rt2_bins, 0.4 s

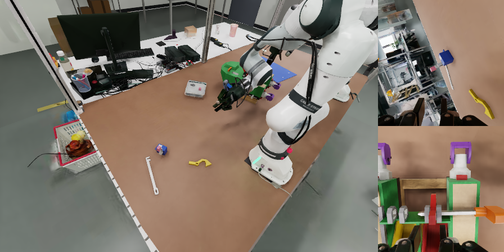R 354 77 236, 4 0 -100, -23 97 -1, 28. L 330 587 175, 11 93 -34, -37 -28 -89, 24. Camera -50 1170 752, 47 -48 -74, -66 -75 7

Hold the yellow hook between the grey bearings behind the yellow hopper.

0 128 128 128 128 128 128 174 119 140 124 120 133 150 186
